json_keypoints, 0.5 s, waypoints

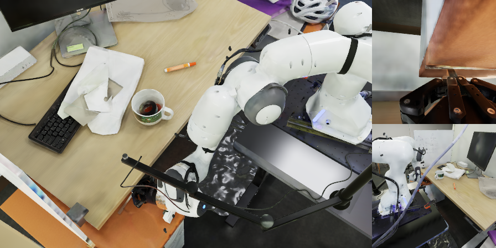R 450 558 -142, 84 15 -52, -19 98 -1, 0. Camera -9 835 1183, 30 -41 -86, -81 -59 0
{"arm": {"points": [349.5, 539.3, -79.3, 452.3, 547.8, -141.4, 448.5, 567.5, -141.7]}}

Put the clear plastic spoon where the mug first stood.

{"arm": {"points": [307.8, 519.2, -77.1, 408.8, 532.9, -141.3, 403.9, 552.7, -141.4]}}
